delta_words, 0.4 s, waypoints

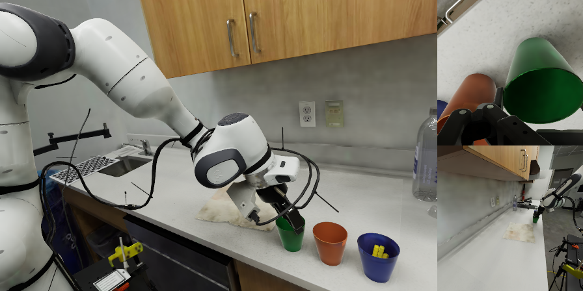R 123 436 546, 33 94 11, -29 -1 96, 78. Camera 514, -6 32 95, 98 17 0

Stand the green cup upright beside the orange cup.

R left 4 up 29 near 2 tipaway 0 open 9
